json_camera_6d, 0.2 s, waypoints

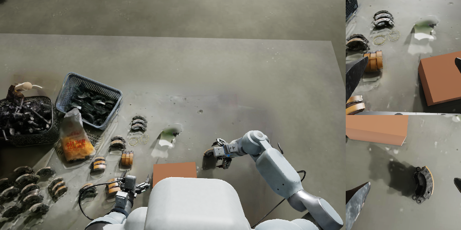R 208 208 1344, -42 32 85, -19 -95 26, 101. L -161 264 1226, 16 -47 86, 98 16 -10, 101. Camera 1442, -1 -45 -89
{"right": {"position": [0.208, 0.208, 1.344], "rotation": [-0.889, 0.054, -0.455, -0.191, -0.946, 0.262], "gripper": 0.101}, "left": {"position": [-0.161, 0.264, 1.226], "rotation": [0.096, -0.865, -0.493, 0.982, 0.164, -0.097], "gripper": 0.101}}

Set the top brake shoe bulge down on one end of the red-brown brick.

{"right": {"position": [0.200, 0.187, 1.371], "rotation": [-0.824, 0.312, -0.472, -0.478, -0.830, 0.287], "gripper": 0.101}, "left": {"position": [-0.161, 0.264, 1.226], "rotation": [0.096, -0.865, -0.493, 0.982, 0.164, -0.097], "gripper": 0.101}}
